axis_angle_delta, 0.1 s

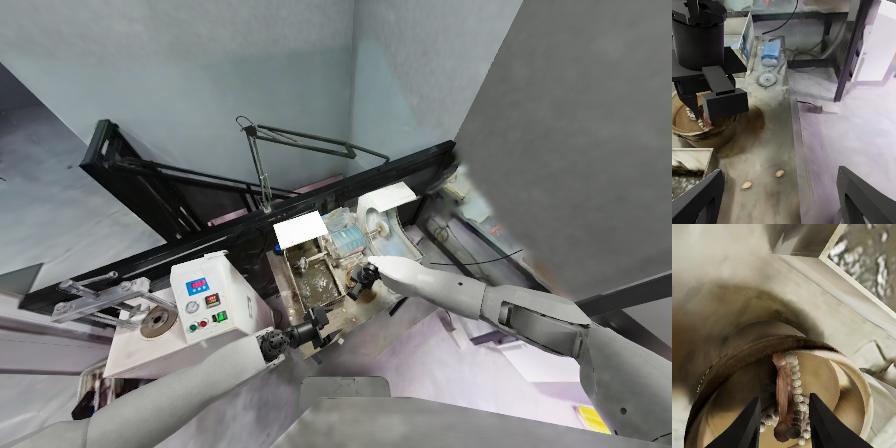R 512 -40 83, 13 22 -97, 52 81 25, 28. L 324 57 214, 40 -81 -42, -90 -44 -1, 67. Base. Camera 159 59 935, 63 -1 -78, 0 -100 1

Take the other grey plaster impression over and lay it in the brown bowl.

right position: -0.7 -0.7 2.1; rotation: -0.16 0.80 0.57 0.8; gripper: 3.3
left position: 0.0 0.0 0.0; gripper: 6.9
base: 0.0 0.0 0.0
